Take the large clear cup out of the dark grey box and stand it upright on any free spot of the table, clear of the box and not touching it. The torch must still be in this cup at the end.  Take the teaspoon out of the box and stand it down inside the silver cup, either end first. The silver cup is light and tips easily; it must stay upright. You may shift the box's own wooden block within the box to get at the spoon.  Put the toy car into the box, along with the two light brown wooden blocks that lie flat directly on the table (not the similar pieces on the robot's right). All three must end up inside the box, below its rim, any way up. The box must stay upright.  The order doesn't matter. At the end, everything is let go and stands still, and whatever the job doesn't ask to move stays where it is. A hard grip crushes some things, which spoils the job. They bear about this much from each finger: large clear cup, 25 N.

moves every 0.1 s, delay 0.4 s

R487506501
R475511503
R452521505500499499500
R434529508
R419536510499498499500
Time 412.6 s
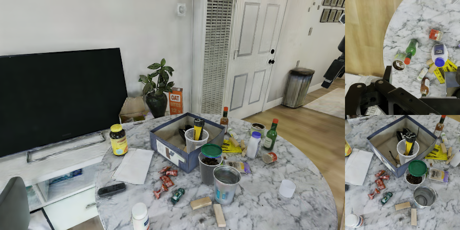C527 R636550397508594533418525449089e675473266

R412540512
R409541514498499499460
R407540517497499499460
R405540518497499499460
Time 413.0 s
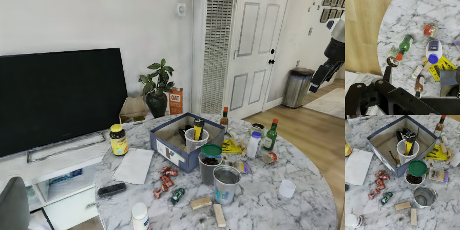C527 R622556398508593535419527447089e671469273

R404541519497499499460
R404541520498499499460
R404542521499499498469
R403542521499499499479
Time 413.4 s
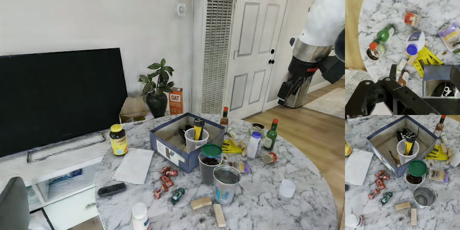C527 R596567399508594534421527445067e658462290

R402543521499499499488
R402543521
R404543521499500498500
R405543521499500497500
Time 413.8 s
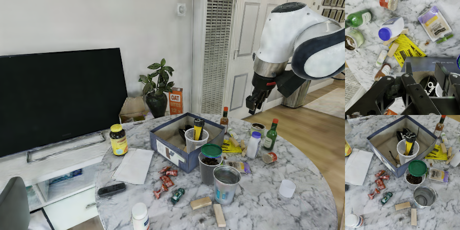C527 R567580402509594533423528442028e640462314

R405542520499500497500
R412543521500500497500
R421544522500500497500
R445543523500500497500
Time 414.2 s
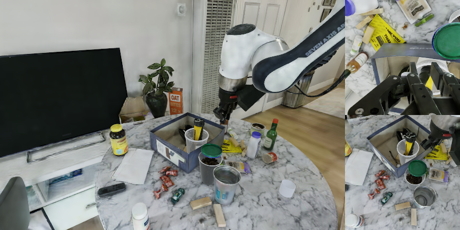C527 R544591405508594532425527440026e626469330

R466540524501499497500
R483526522501500497500
R492512517502501497500
R495500512502501498500
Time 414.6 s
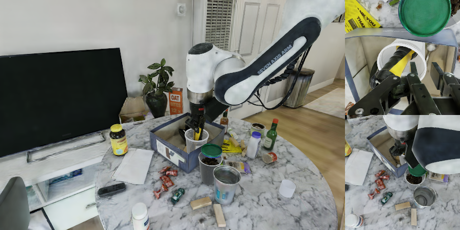C527 R521603407508595530427526438026e612482343

R497494508503500498500
R498493506503500498500
R499494504502500498500
R500496503
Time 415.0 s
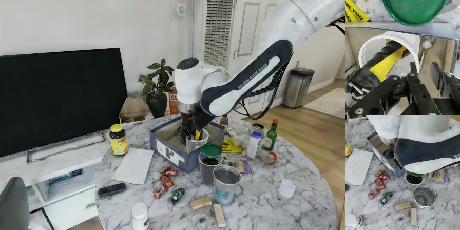C527 R517612411509595529427526438026e606490348

R500498503
R501500502
R501501501
hold
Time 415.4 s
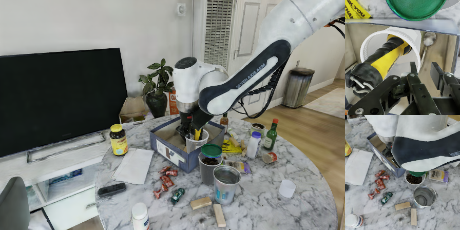C527 R517610412510594531427528438026e605491348

hold
hold
hold
hold
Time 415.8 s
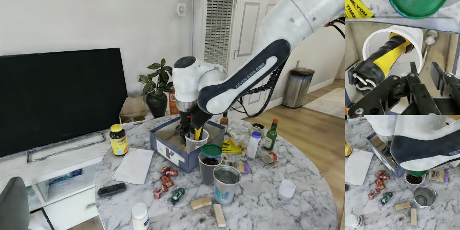C527 R517610413511594531427529438026e605491348

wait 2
R498507504
R496514508
R495521511
R494526514499500502500
R494528514
R494528513499499503500
R495525512499499503500
R496523511499499504500
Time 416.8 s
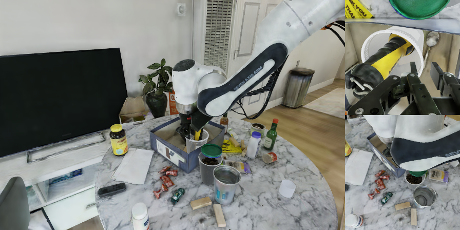C527 R517615415512594531427529438026e603494350

R495515509499499504500
R495508507499499503500
R495503505
R495500504
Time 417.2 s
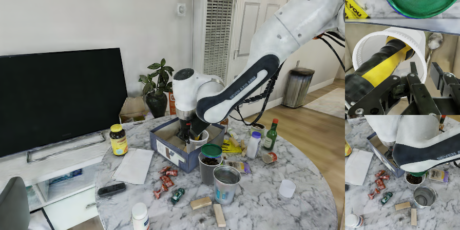C527 R517622417511595530427528438026e602498352

R496499503
R497500502
R498500502
R499501501
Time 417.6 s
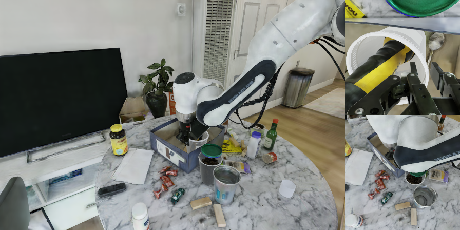C527 R517624418510595530426527438026e601500353

hold
hold
R500501498
R500500498
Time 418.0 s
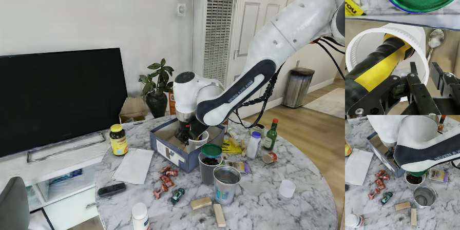C527 R516624419509595530426526438026e601500353

hold
hold
hold
hold
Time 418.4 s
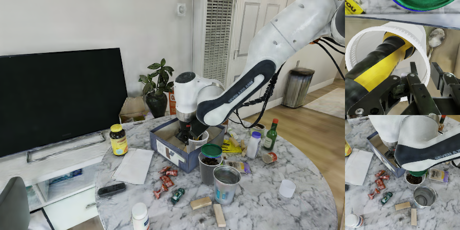C527 R516624419508595530427526437026e602501353

R500500499500500500483
R500500499500500500483
R500500499500500500486
hold
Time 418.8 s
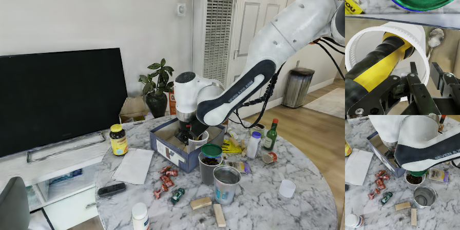C527 R516624419508595529426526437026e602501354

R501499501502500498500
R501499501504500495500
R501499503506500493500
R501498504508500491500
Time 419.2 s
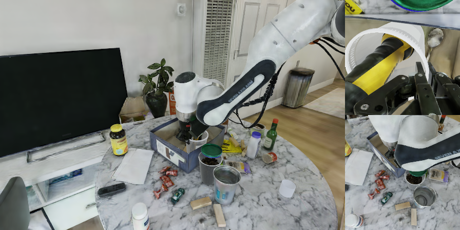C527 R516624419508595529426526437010e601501353

R501498505507501492500
R502497506506502494500
R503490507505502496500
R503483508504502498500
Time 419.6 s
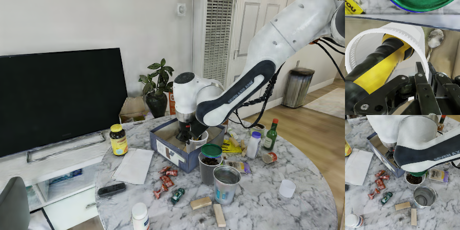C527 R516624418510595531428529437010e601501353

R503474508502502500500
R502464507499502503500
R503466506499502503500
R504470504
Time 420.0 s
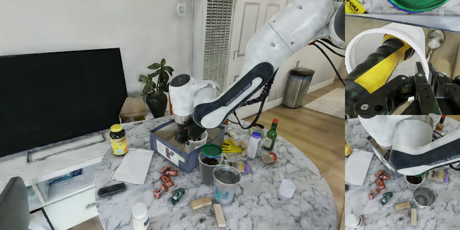C527 R515624417513594532429531437010e599501352

R505478502
R506485498
R506488497
R506488497
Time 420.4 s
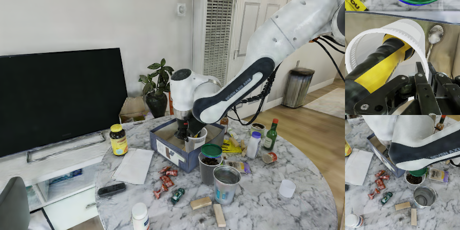C527 R514619420510595531427528438010e601500352

R505488498
R505490499
R504493500
R503497500
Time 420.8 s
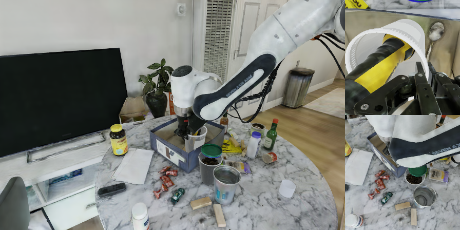C527 R515617419510595531427528438010e602498351

hold
R500503501
R499503501
R499502501
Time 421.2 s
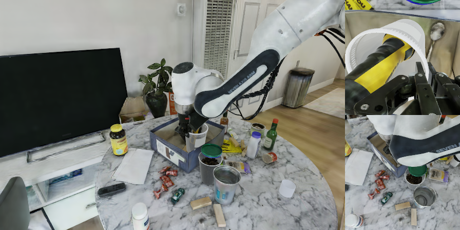C527 R516615419510594532427529438010e603496351

R498502501
R498502501
R498502501
R498502501
